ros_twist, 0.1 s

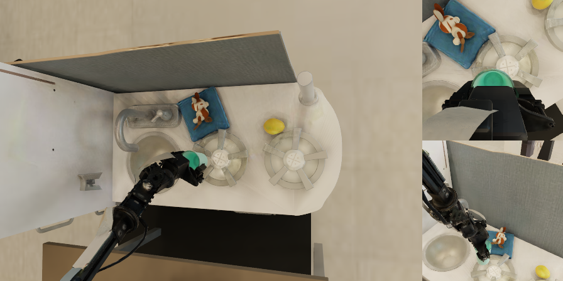R 314 10 93, 28 -17 -95, -53 -85 0, 46. Camera 353 -246 732, 2 31 -95, 2 -95 -31

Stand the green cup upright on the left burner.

twist: {linear: {x: 0.001, y: -0.078, z: -0.023}, angular: {x: -0.07, y: 0.07, z: -0.05}}
gripper: {position: 0.003}
